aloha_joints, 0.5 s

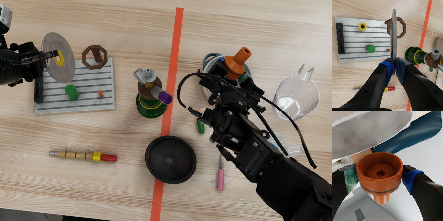R joints 37 24 -73 59 -77 25 -24, 434 -127 95, 88 -1 -48, 23 88 41, 52. L joints -18 -43 2 95 -63 21 74, 351 233 208, 51 -26 -82, 18 -90 40, 3. Camera 58 -32 897, 31 4 -95, 12 -99 0
[-0.320, -0.745, 0.039, 1.649, -1.095, 0.370, 1.300, 0.03, 0.644, 0.421, -1.267, 1.025, -1.351, 0.433, -0.418, 0.56]

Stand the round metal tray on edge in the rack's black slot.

[-0.354, -0.813, 0.236, 1.527, -0.933, 0.335, 1.197, 0.00, 0.640, 0.427, -1.267, 1.030, -1.352, 0.432, -0.424, 0.40]
